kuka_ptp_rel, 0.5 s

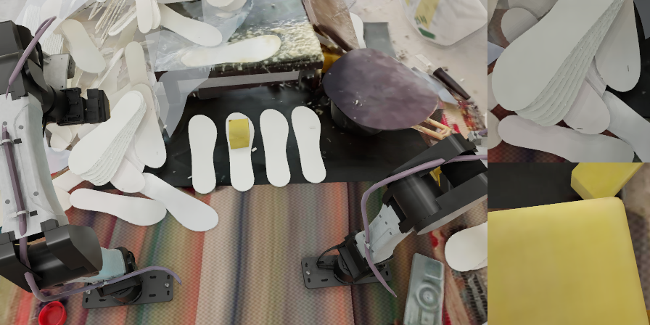R joints -75 92 69 -61 -24 -69, 148 -523 130, 42 1 -91, -5 -100 -3, 59. L joints 14 77 97 -83 7 10, 276 296 312, 46 -1 -89, 3 -100 2, 93. Camera -202 -1 893, 50 -4 -86, -9 -100 -1

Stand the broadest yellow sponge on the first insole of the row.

R: PTP_REL {A1 4.18, A2 -11.28, A3 -5.00, A4 -4.43, A5 0.50, A6 4.35}
R: GRIP(56.1)
L: GRIP(94.0)
